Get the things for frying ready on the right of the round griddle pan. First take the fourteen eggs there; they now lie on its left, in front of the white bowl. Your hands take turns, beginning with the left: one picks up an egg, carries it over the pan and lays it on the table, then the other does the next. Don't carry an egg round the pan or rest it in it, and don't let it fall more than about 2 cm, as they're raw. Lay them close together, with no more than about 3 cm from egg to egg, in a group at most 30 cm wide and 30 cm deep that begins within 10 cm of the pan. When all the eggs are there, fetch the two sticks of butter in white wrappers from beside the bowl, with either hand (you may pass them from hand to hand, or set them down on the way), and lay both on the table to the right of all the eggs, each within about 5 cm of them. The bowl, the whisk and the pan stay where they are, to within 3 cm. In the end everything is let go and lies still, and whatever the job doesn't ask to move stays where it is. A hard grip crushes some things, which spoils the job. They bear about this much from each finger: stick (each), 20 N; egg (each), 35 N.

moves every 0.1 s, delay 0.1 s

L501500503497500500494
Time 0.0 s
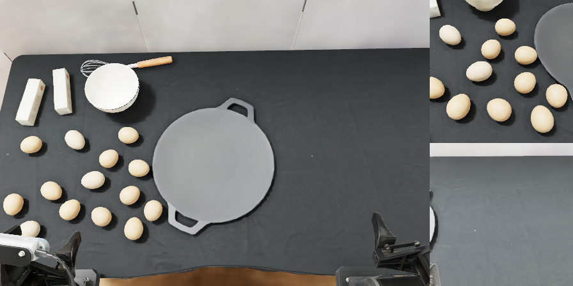C568 R576653280499552585600497503100 L428658275514563576599493488100

L502501506494501501494
L504502515487502502489
L505502524481502503489
L504505535473501503489
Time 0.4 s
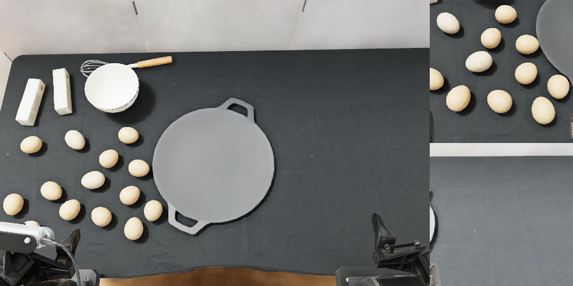C568 R576653280499552585600497503100 L428660277513572568599494488088

L503509542468500503489
L492520555472495501489
L481530566478491500489
L465538568489490500491
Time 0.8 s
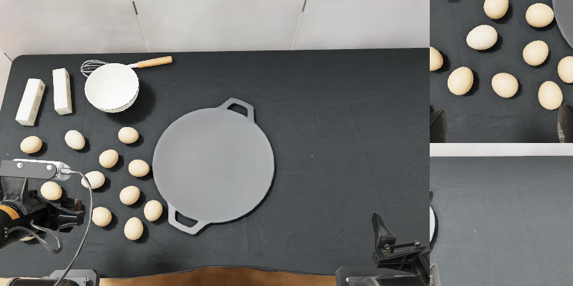C568 R576653280499552585600497503100 L426665291508592538600494493071

L455540566497490500495
L446540561503491501500
L441540558506492503500
L438540556507494505500
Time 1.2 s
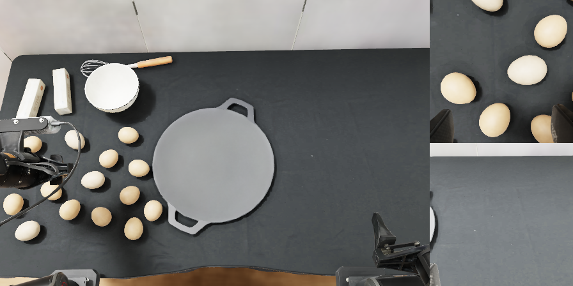C568 R576653280499552585600497503100 L411680311504595530600494505064

L437540555506495506500
L444536550504496505500
L452532545502496503500
L468522533501497501500
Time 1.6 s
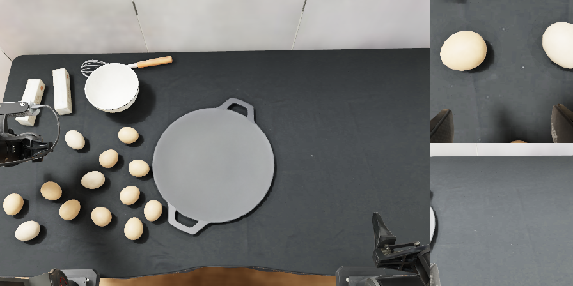C568 R576653280499552585600497503100 L392694327498594533600499509064

L479516524
L490508513
L495503508
L497500505
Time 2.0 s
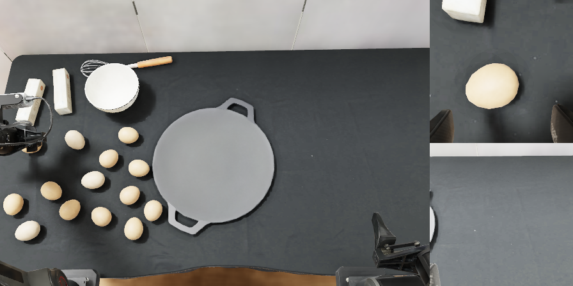C568 R576653280499552585600497503100 L386700333497594533599499510064

L497499504
L498500503
L498500503
L498500502
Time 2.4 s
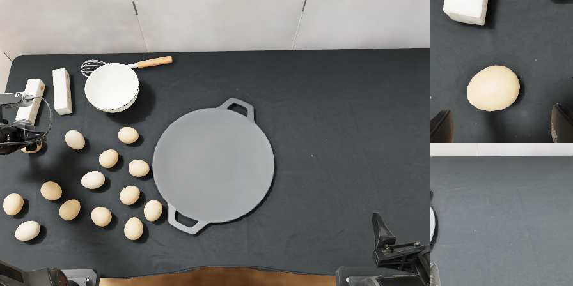C568 R576653280499552585600497503100 L385700334497594533599499511064

L499500502
hold
hold
hold
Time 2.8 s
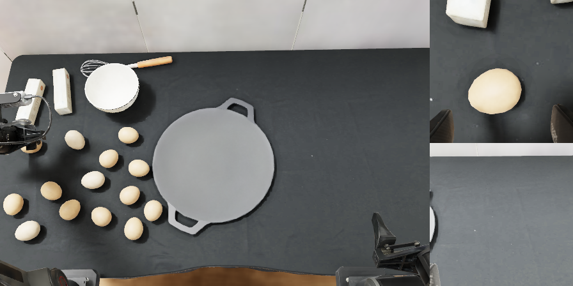C568 R576653280499552585600497503100 L385700334497594534599499512064

hold
L498506503
L496511506
L495520509
L494526509500499501500
L496528506
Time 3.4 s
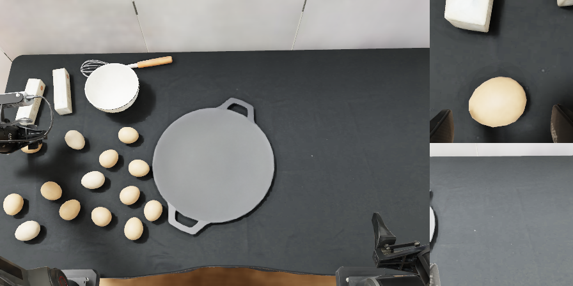C568 R576653280499552585600497503100 L384704336497594534599499512064

L499526502
L502519499
L504515496499501499500
L504509496
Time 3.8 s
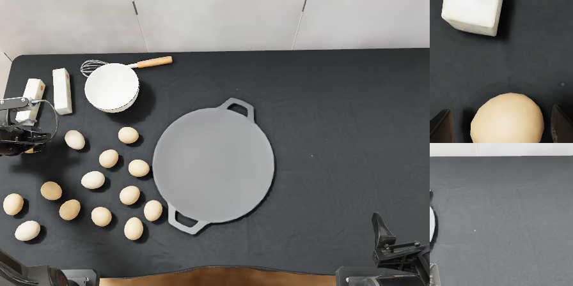C568 R576653280499552585600497503100 L382712338495594535599500513064

L504506496
L502502498499501500494
L501499500500501500494
L501499500500500500489
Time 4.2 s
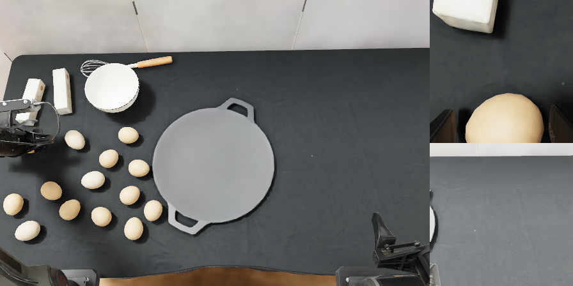C568 R576653280499552585600497503100 L383713338496594534599499513060

L502499499500501500489
L502499499500501500489
L502499500500501500489
L502491499500501500489
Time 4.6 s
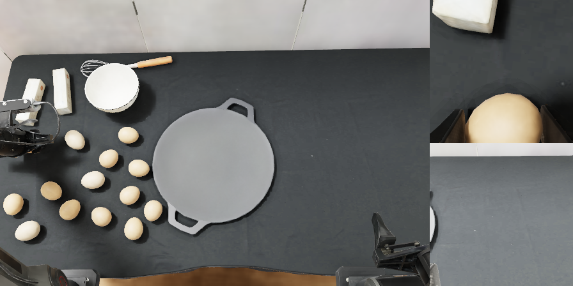C568 R576653280499552585600497503100 L383713338496594534599499512049

L502484499500501500494
L508470500500502500494
L514459500501503501494
L533459500501508501505
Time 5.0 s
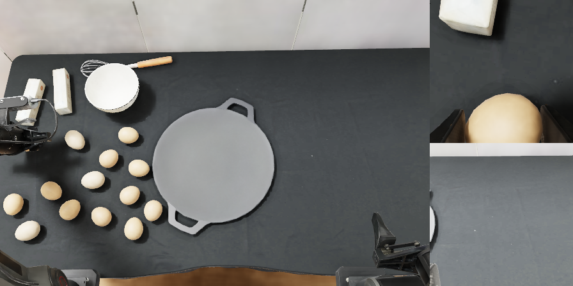C568 R576653280499552585600497503100 L384708338496594535599499513049

L551465499502513500500
L570478496499519499500
L582487493496522498500
L588494492494524497500
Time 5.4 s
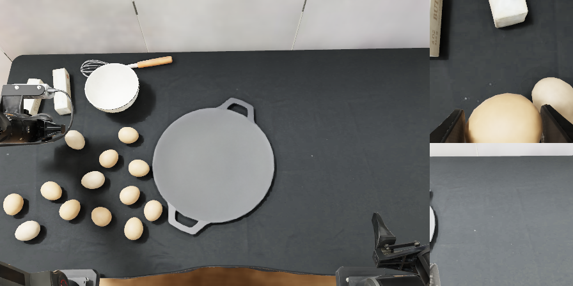C568 R576653280499552585600497503100 L400697340502592538600499497049

L588497492493525498500
L587499492493526499500
L585497494493525499500
L585498496494525500500
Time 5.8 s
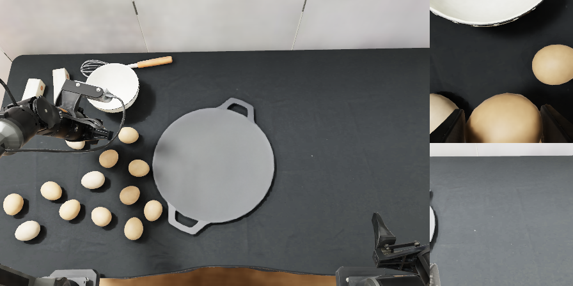C568 R576653280499552585600497503100 L430695339514594530595496469049

L585499495494524501500
L584500494494523502500
L584500494495522503500
L583500495497520503500
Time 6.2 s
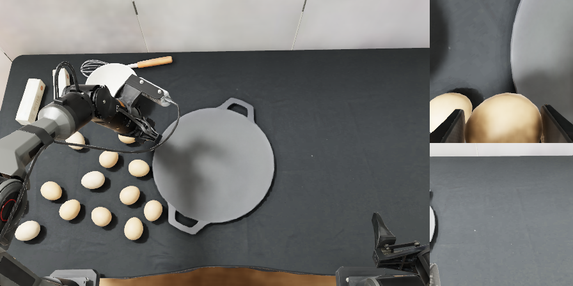C568 R576653280499552585600497503100 L459695339522596520583493444049

L583500495498519503500
L582499495500517502500
L582499495501515502500
L582499496502514501500
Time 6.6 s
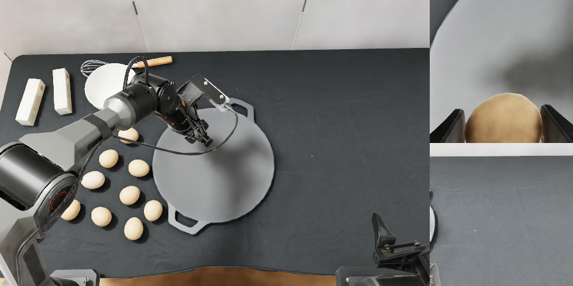C568 R576653280499552585600497503100 L488695339524596514568494427049

L582499496503512500500
L581500497505511499500
L581501497506510498500
L577508496506509497500
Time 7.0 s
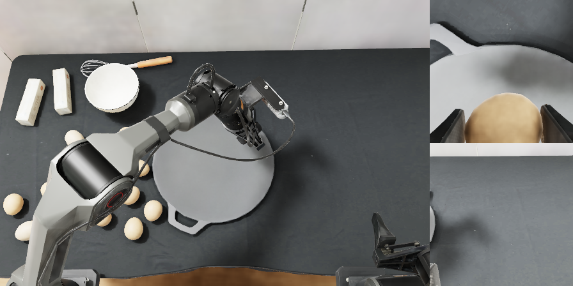C568 R576653280499552585600497503100 L517696340528595514557496418049

L572514495506507497500
L553523495504505498500
L536528496503503500500
L518529498
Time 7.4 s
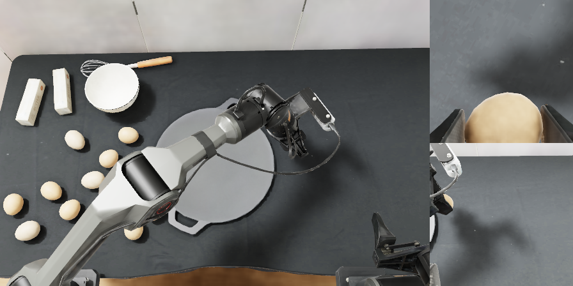C568 R576653280499552585600497503100 L541703338534592517549498413049

L507528500
L501517504
L500507508502499498500
L500499507502499498500
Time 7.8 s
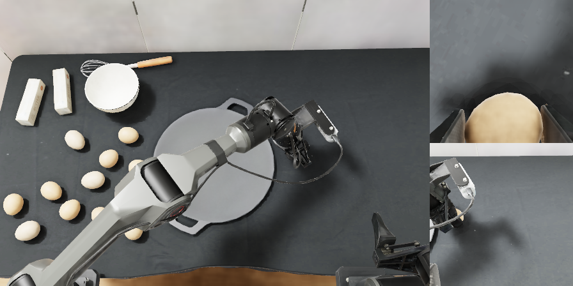C568 R576653280499552585600497503100 L544713338533593516549498413049

L499498505
L498498503
L498498502
L497498502
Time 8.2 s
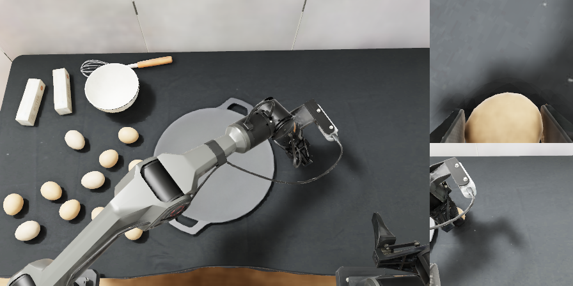C568 R576653280499552585600497503100 L544713339534592518549499413049

L497498502
L498498502
L498498502
L499498501
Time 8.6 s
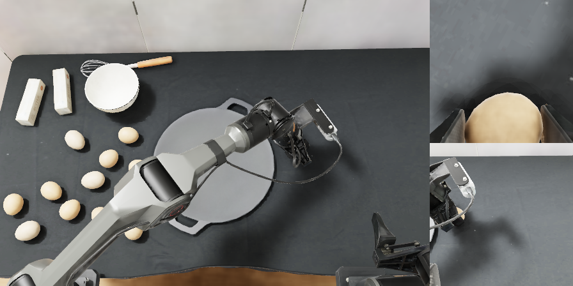C568 R576653280499552585600497503100 L544713339534592518549499413049

hold
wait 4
L501489500501500500514
L502479500501500500510
R500500504498501500494 L501466500501499499500
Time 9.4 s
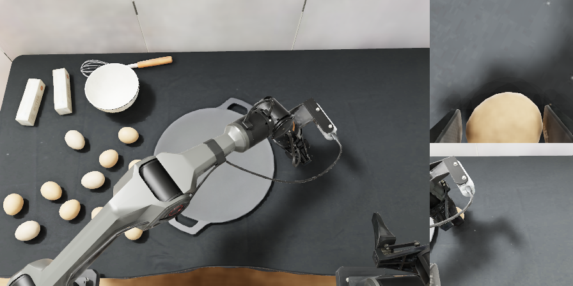C568 R576653280499552585600497503100 L544711339534592518549499413057

R501500508495501500494 L500456501501498498500
R501502518488501499489 L488462500500494500500
R501500527483501499489 L476471499499492502500
R497503539476498497489 L452484499497486505500
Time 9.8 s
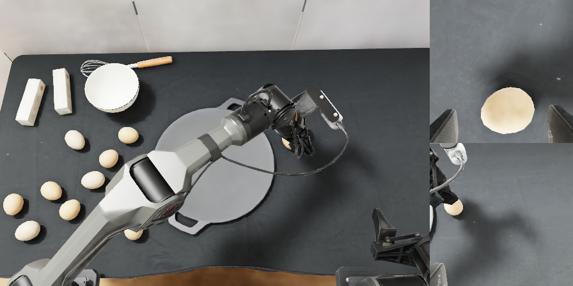C568 R576654283499561579600497503088 L542698340534591521551500414059

R493507547471495496489 L434493500496481508500
R477515549470484494489 L421498503497475508500
R461521547472475493489 L416500504498472507500
R446526535477466492489 L415502504500470505500
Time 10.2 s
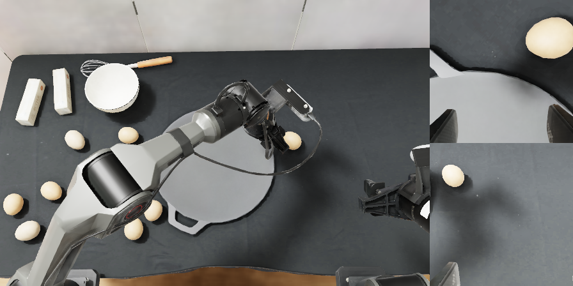C568 R571658297497585553599495514071 L520694338521595523568503427059

R436527525480461492494 L415504504501469504500
R429527513484458492500 L416505504503469502500
R425526506486457492500 L416505504504468501500
R422527499488456493500 L416505503505467499500
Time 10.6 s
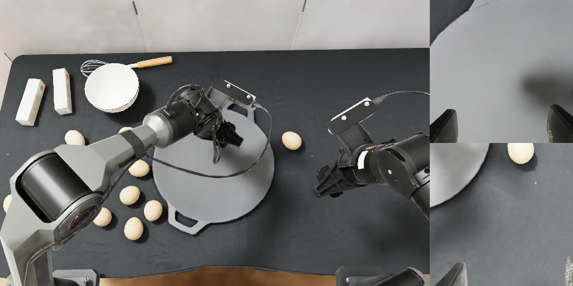C568 R551668305489596526582495556063 L491694338506595529589508455059

R420525496490456494500 L415504503506467498500
R419526493492457495500 L415504503506466497500
R418526491494458496500 L415505503506466496500
R418526490496461497500 L416505502507465495500
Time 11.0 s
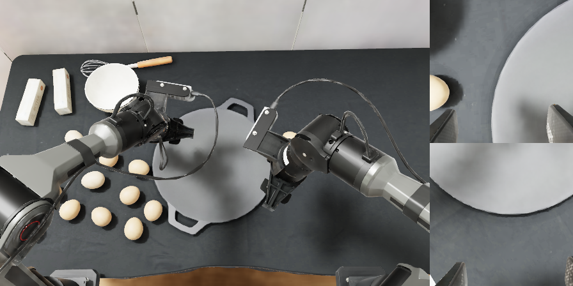C568 R525677303488599507545499589063 L461694338494593536599509492059

R418525489497464499500 L416505502507465495500
R418525488499467501500 L417506501507465495500
R418525488500470502500 L418507501506465495500
R419525489501474504500 L428510500504470496500
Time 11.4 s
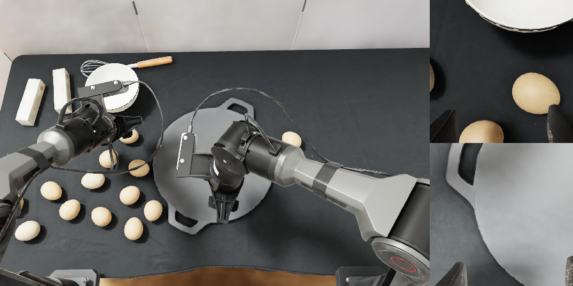C568 R498686300489599498506503600063 L433695338483591539594503533059

R419526491502477505500 L438511500502474497500
R429523494502483505500 L458512500501483498500
R438521496502487506500 L473515500499489499500
R458514499502493504500 L488514499498495499500
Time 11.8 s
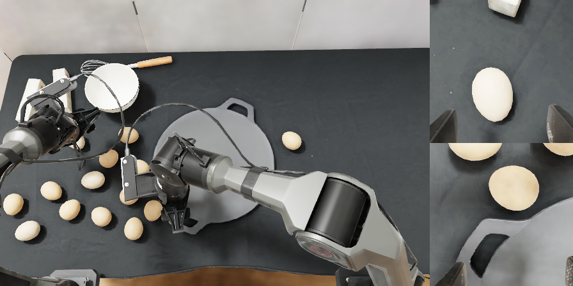C568 R472696297485599496482501598063 L413696339475590537581499558059

R473509501502496503500 L497512498497498500500
R486504501501498502500 L501508498
R493501501 L501507498
R496500501 L500507498
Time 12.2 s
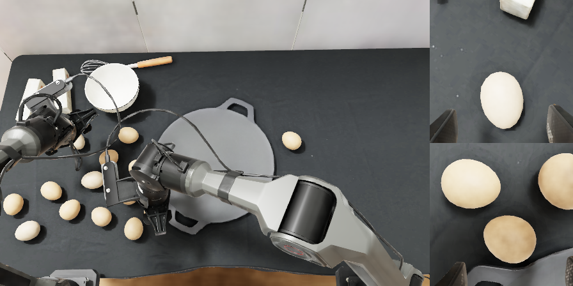C568 R464699297483598496478500598063 L411698339475590536580499560059

R497499501 L500507499
R497499501 L500507498
R498499500 L500505499
L500502500
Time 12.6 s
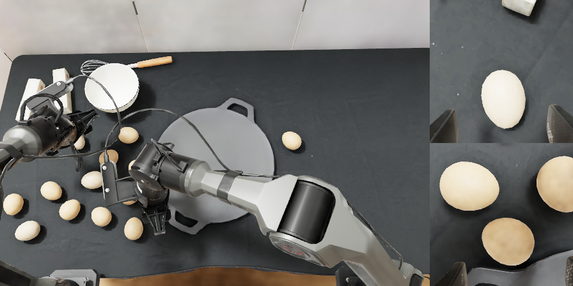C568 R463699297482598497478499597063 L411699338474590534580500561059

hold
hold
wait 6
R499507498
R498515496500499499500
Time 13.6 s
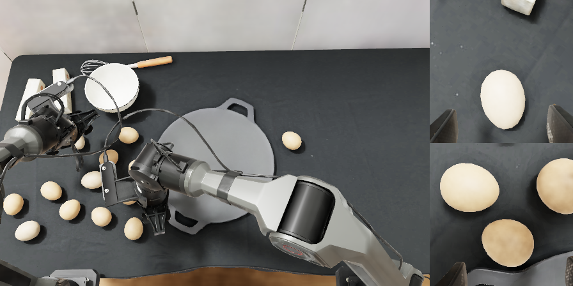C568 R463699297482598497477499597063 L411700339474590534580500560059

R498524495
R499531495
R501531496
R502528497
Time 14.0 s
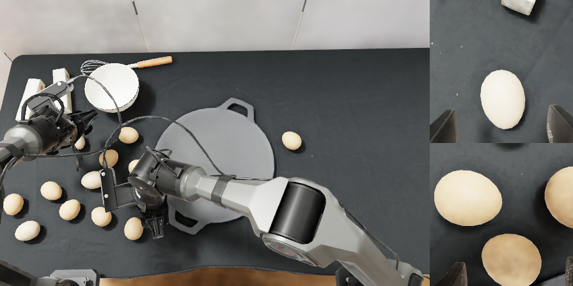C568 R461706296482598497476498597063 L411700339474590534580500560059

R502521498
R502515499
R503509499
R504506499
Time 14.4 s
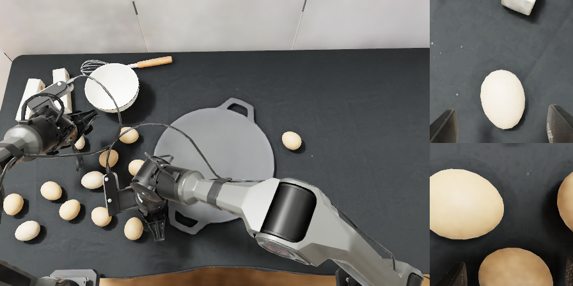C568 R461712296482598497476498597063 L411700339474590534580500560059

R503502500499500499494
R502500501500500499494
R502500501500500499489
R503500501500500499489
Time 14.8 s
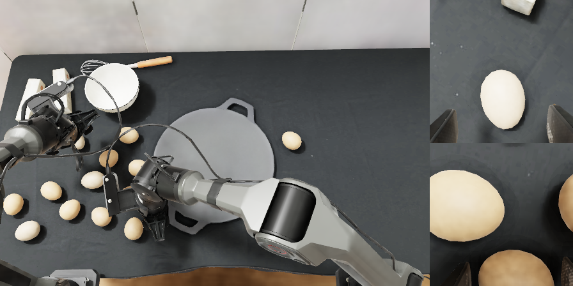C568 R461712296481598497476498597055 L411700339474590534580500560059

R503501501500500499489
R503501501500500499489
R503492500500500499489
R504483500500500499494
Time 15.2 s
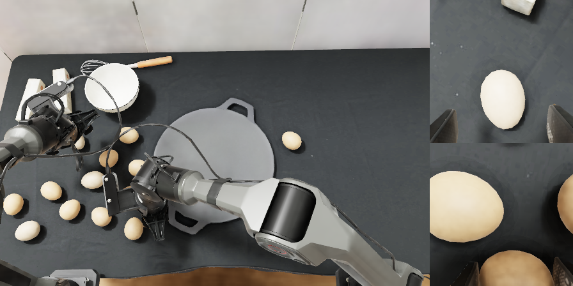C568 R461712296481598497476498597046 L411700339474590534580500560059

R511470504500502499494
R518458509500503499494
R534458517500507500505
R550465523500510500500
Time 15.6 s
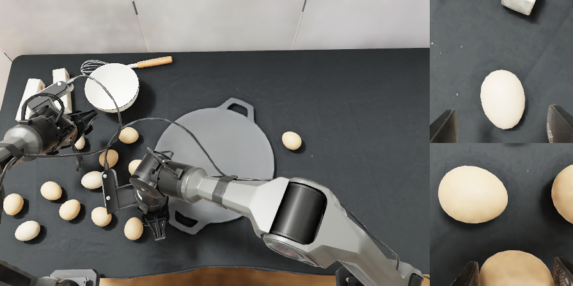C568 R463703296481598497476499597046 L411700339474590534580500560059

R569479531499516499500
R578488535499519498500
R582494538499522499500
R582497537499524499500
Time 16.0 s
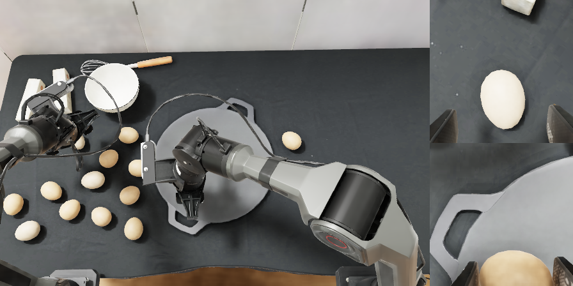C568 R485696306483599499493500600046 L411700339474590534580500560059

R582498537500526501500
R582499536501527501500
R582499536502528502500
R582499536503529502500
